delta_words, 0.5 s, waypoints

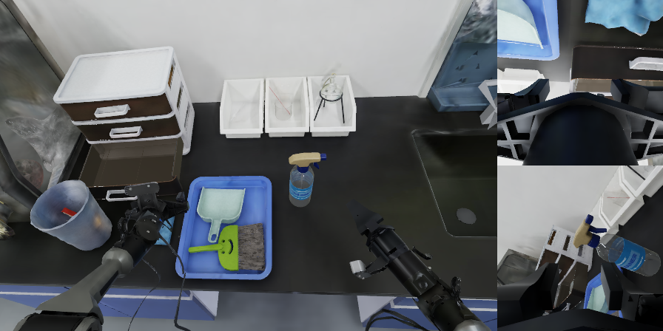R 187 620 313, -45 7 89, 40 91 13, 44. L -303 722 422, -8 59 81, -99 2 -11, 84. Camera 852, -7 81 59, 100 9 0

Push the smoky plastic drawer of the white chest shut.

R tipaway 0 open 1 L left 82 down 24 away 9 tipaway 5 ccw 15 tipleft 4 open 1
